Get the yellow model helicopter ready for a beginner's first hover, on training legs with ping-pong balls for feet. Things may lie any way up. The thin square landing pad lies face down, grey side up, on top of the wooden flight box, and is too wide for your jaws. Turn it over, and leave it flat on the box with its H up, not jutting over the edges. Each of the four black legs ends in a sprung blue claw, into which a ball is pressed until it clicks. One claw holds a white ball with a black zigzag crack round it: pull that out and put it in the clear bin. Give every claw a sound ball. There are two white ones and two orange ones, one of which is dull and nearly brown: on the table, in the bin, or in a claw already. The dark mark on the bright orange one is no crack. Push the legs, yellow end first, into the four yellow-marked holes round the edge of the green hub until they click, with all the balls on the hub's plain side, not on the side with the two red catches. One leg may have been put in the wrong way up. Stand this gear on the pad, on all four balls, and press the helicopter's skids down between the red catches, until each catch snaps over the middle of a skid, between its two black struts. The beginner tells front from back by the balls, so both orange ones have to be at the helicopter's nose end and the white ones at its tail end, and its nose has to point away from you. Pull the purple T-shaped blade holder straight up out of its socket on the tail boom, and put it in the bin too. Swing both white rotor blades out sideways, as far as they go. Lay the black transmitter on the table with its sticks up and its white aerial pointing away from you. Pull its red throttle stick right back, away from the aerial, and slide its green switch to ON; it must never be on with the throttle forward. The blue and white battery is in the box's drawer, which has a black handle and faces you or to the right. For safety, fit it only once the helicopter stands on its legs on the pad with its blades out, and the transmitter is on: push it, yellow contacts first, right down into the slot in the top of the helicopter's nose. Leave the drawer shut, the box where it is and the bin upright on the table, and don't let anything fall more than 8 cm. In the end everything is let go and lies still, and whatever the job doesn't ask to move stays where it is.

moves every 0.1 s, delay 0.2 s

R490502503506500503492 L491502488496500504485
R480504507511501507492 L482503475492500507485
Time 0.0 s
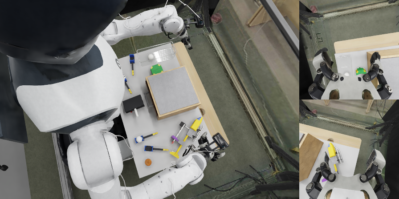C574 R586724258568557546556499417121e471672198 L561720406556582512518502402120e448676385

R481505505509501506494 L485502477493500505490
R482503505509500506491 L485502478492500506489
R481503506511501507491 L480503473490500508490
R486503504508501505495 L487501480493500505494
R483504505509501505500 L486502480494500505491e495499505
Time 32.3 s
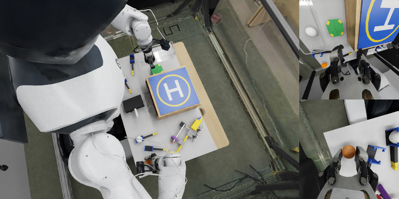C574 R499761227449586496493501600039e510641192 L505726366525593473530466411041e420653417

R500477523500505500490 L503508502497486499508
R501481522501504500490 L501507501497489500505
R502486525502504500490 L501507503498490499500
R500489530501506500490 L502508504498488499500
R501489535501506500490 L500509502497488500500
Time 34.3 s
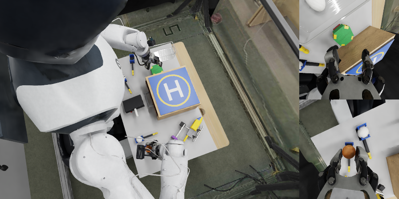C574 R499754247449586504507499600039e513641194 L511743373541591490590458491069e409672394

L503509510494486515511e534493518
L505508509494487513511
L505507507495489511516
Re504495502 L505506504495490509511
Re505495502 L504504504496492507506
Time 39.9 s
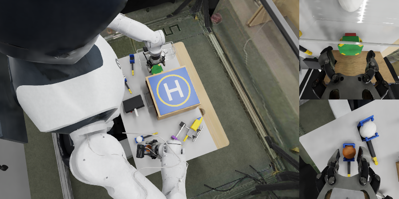C574 R499765248449586504507499600055e517645201 L513759376508598481594499535098e437666406

L502506498e512491507
L500507501
L501507499
L501507497
L501505497e509495502
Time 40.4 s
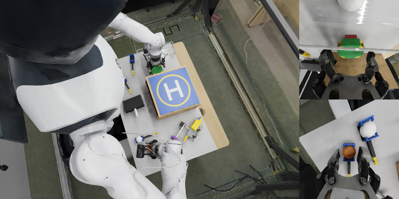C574 R499765247449586504507499600055e517645201 L513762375508598481594499535098e440664407

L501503497500500500460e508494504
Re504498503 L501501501500501501460
Re504498503 L501500500500500501460
L500500499500500500460
L500500498500501500460
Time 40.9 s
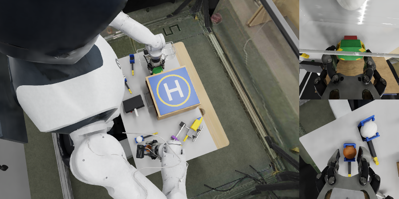C574 R499765247450586504507500600055e518645202 L514764375507598480594500535082e442663407

L499500498500501500460
hold
hold
hold
hold
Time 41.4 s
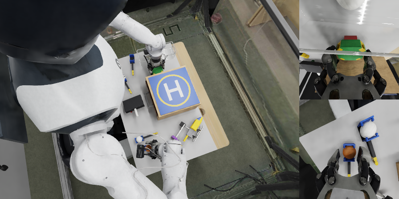C574 R499765247449586504507499600055e518644201 L514764374507598480594500535082e442663408

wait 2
R510483500 L500481500
R519466499 L500461500
R521462507505502501500 L501451503493497498490
R515466515510504502500 L499450504487495497490
R508474522514505502494 L494457506485494497490e479471526
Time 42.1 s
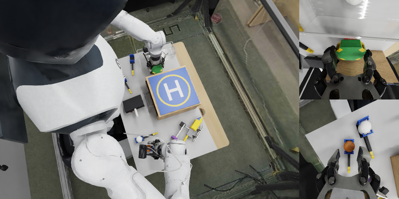C574 R504755249448585507508497600055e518640199 L513751373507597476593502536082e438659412

R503479527517505503494 L493463501483494497490e480472522
R499482527517505504494 L492468497484494498490
R499483526517506504500 L493470492483494497490
R499484526517506504500 L492474485483494498490
R499484525517506504500 L491477483483493498490
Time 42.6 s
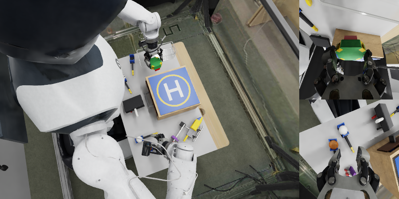C574 R505743263445575536517468593049e515636194 L509732371516584449589510544082e429648421

R499484525517506504494 L493478478482493498490e487488506
R499484525516505504494 L491482477483494499490e490490505
R499484525516505504493 L491484474483494498490
R498484527517505504500 L492486471482494498490
R498485526517505505494 L491488470482494499490
